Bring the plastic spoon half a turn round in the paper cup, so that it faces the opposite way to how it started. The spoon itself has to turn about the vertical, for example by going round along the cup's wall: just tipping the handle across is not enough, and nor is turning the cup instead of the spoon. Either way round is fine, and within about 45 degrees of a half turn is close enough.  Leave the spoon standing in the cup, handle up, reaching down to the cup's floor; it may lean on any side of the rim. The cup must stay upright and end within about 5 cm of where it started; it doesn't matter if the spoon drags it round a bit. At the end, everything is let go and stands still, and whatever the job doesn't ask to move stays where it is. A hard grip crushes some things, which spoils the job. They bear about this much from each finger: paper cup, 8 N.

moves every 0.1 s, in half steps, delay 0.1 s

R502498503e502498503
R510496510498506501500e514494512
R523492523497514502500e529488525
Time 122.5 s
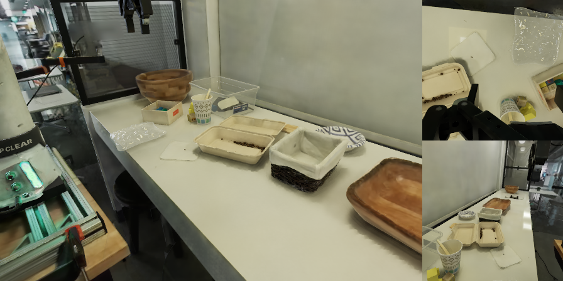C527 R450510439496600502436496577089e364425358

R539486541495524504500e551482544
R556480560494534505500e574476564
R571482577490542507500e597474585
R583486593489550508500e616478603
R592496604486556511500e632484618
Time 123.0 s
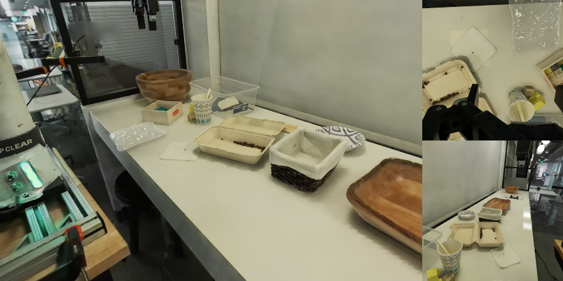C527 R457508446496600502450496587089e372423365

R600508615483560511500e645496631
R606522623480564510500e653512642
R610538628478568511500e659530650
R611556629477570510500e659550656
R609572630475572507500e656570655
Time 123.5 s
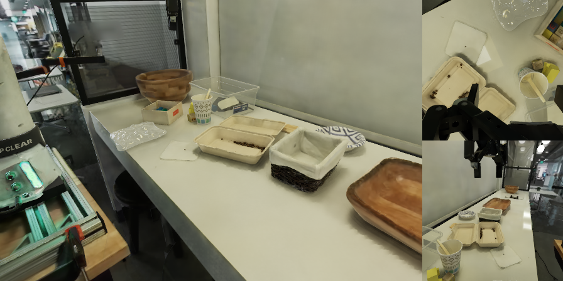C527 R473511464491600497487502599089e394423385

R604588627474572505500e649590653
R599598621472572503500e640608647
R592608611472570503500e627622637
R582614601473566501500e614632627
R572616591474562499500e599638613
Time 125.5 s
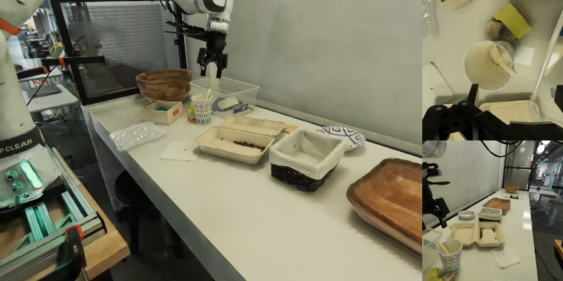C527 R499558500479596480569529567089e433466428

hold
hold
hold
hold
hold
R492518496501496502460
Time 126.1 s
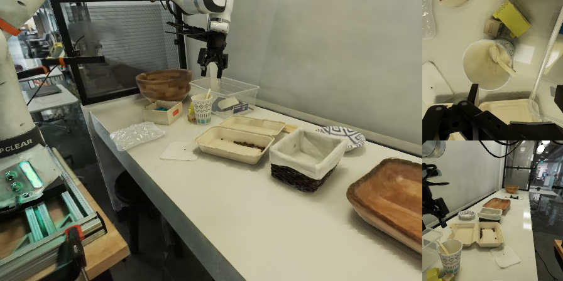C527 R500558500480596480569529567089e433467429

R485538494501494502460
R482554489501494502460
R480564487501494502460
R483558488503494500469
R486546488504494499479
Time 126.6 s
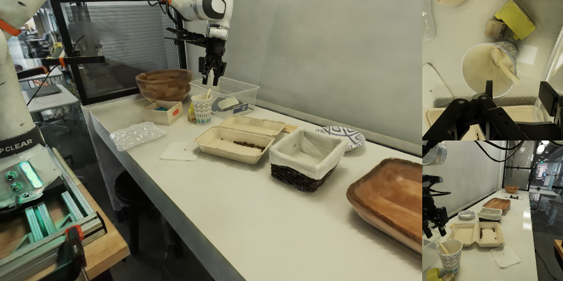C527 R498565499479595478568531566053e433468429

R487530490504494499488
R486516488504494499500
R485504487504494499500
R481496485506494498500
R473484478508494497500
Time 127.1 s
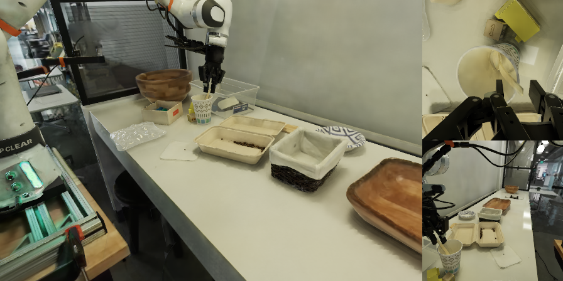C527 R497570497479595478568531566036e433467429

R468478471508494497500
R468474471508494497500
R468476471508494497464
R468478471508494494464
R472486476508494497467
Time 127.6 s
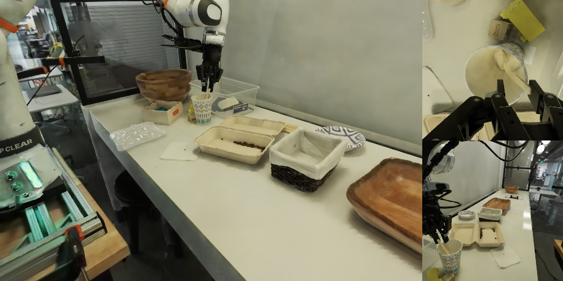C527 R495568496481596480569528567029e431462427

R473488478506494498476
R475488481504494499486
R479486483504494499495
R483486488504494499500
R484484489504494499500
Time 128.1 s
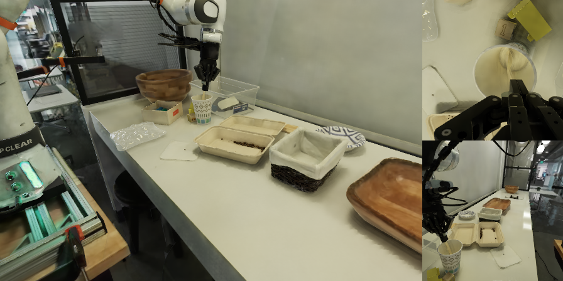C527 R493566494481596481569527567003e429457425

R486484491504494499500
R486486491504494499498
R484488489504494499498
R484490489504494499498
R484492489504494499498
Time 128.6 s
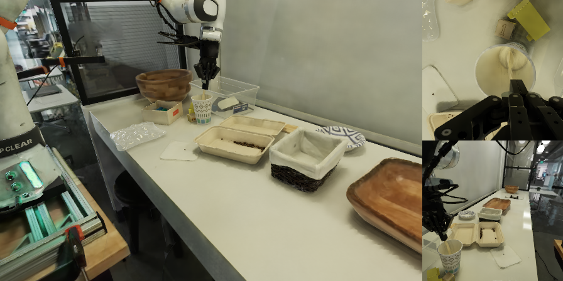C527 R493565494482596481569526568003e429456425

R484494489504494499498
R484494489504494499498
R483496488
R483502485
R485508487
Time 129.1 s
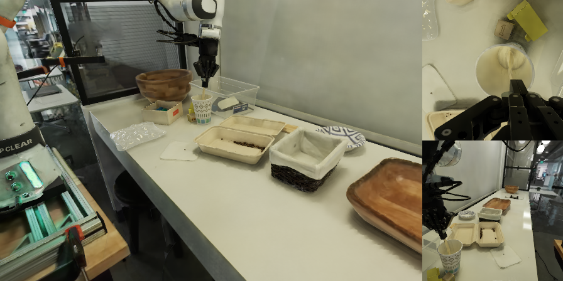C527 R493563494483597483568524569003e428454424

R490512490
R495512494
R502508499
R504504502
R505500504
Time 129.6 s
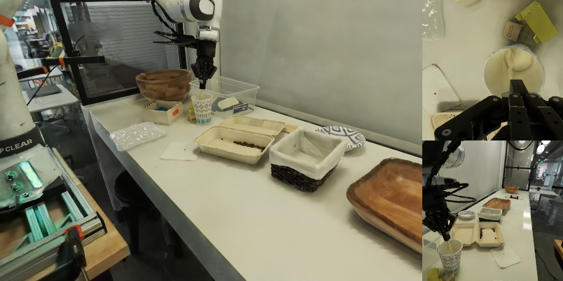C527 R490564492483597482567525570003e427452423

R505500504
R505500504
R505500504
R505500504
R504500505
R504500505
R502500506
R502502503
hold
R500504500
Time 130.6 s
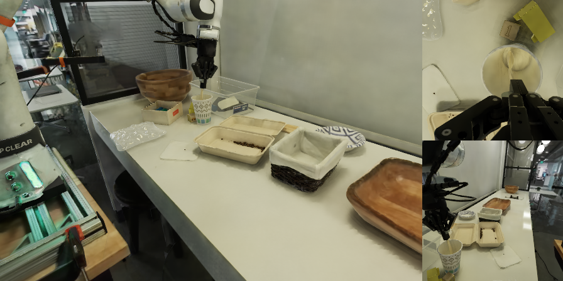C527 R491564492483597483567524570003e427453422

R500504500
hold
hold
hold
hold
hold
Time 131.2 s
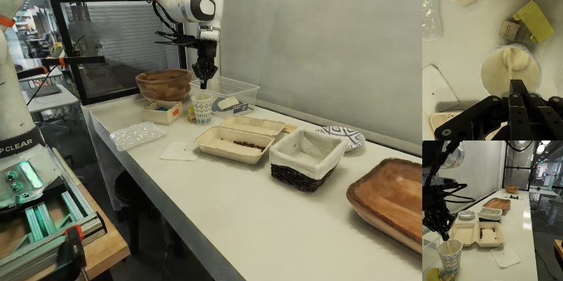C527 R491564493483597483567524570003e427453423

hold
hold
hold
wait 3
R491496492510502490498
R485494484521502479498
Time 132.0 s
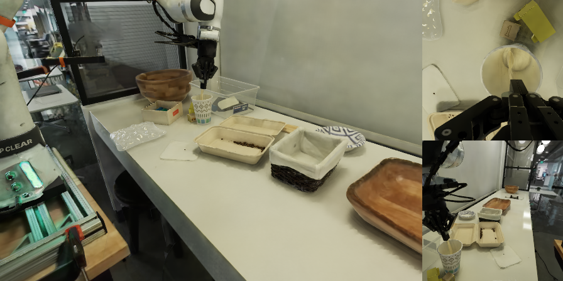C527 R491564493483597483567524570003e427452422

R477492477531502469498
R465486464538502464498
R460480457530502470498
R460482457525500476498
R467484463513456485498
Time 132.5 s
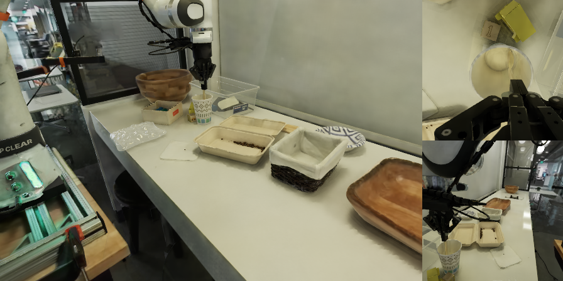C527 R492565493499600500569500572003e422443416

R474488472506412488498
R481490479502378489498
R488492481500362490498
R492492483498354491498
R492492483497352490498
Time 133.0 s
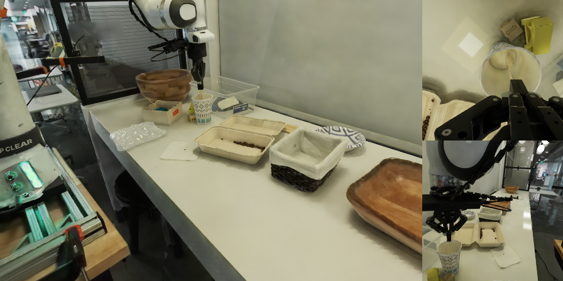C527 R489564491503600504514496599003e420439411

R492492486497352490498
R490494487497350490498
R489494488497350490498
R490496487496350491498
R492496489496350491498
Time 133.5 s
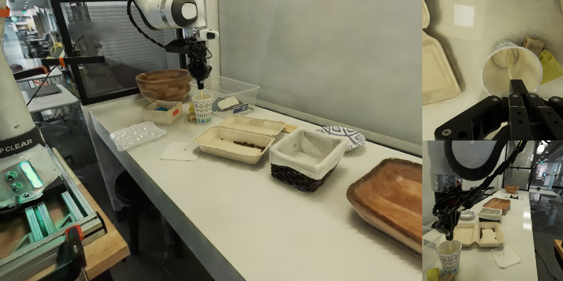C527 R489563491503600504426500568003e423439408

R492498489496350491498
R492500489496348491498
R491502492496348491498
R491504492496350491498
R492506493494350492498
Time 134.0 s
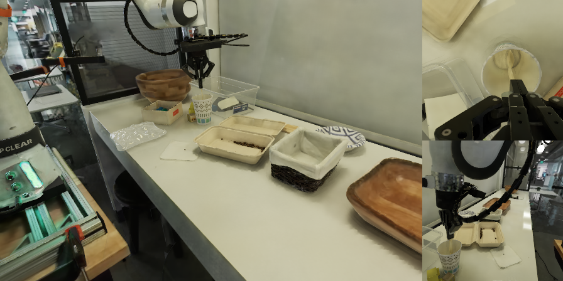C527 R489562490504600504403505476003e425439404

R479510483504394482498
R468514471516438475498
R459518463527472467498
R452516454534486462498
R454508452532494463498
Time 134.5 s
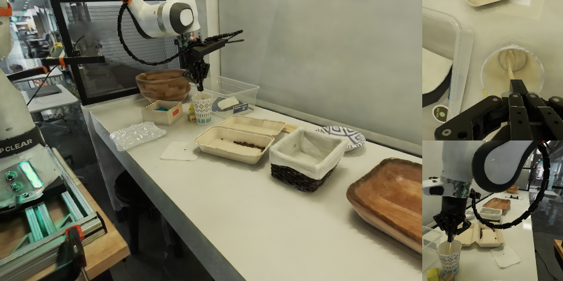C527 R488566490513598514431519431003e426438400

R455506457531500469498
R459504469524504479498
R461502479519504488498
R468498487512504496522
R471496492510504500522
